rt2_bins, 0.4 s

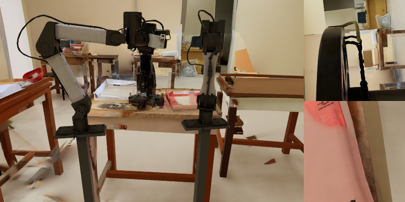R 257 -397 134, 24 -11 -96, -41 -91 0, 0. L 149 -57 379, 82 -57 -3, 4 10 -99, 85. Camera -873 83 413, 94 -12 -31, -13 -99 0

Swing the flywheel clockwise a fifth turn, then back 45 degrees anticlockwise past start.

0 128 128 128 128 128 128 255 135 132 135 123 128 125 21
